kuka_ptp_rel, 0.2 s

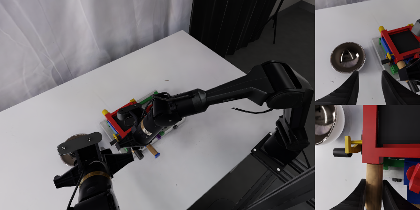R joints 49 117 -88 -1 39 59, 287 113 93, 28 35 -89, 2 -93 -36, 21. L joints -18 48 -34 -2 29 2, 259 224 227, 75 -19 -63, -27 -96 -3, 30. Camera 0 227 697, 49 -37 -79, -60 -80 0

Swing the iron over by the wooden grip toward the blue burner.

R: PTP_REL {A1 0.14, A2 0.55, A3 0.15, A4 -0.41, A5 -0.58, A6 0.44}
R: GRIP(6.9)
L: GRIP(29.7)
